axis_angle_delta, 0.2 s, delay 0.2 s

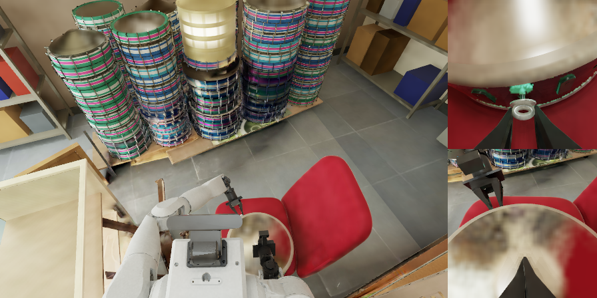R 328 -200 612, 85 7 -52, 9 -100 1, 0. L 499 -113 498, -72 -42 -55, -39 90 -18, 23. Camera -75 -58 1763, 65 3 -76, 1 -100 -3

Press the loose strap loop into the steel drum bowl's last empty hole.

right position: -0.1 0.0 -0.5; rotation: -0.13 0.96 0.23 1.0
left position: -0.2 -0.2 0.2; rotation: 0.73 0.68 0.05 0.1; gripper: 0.0
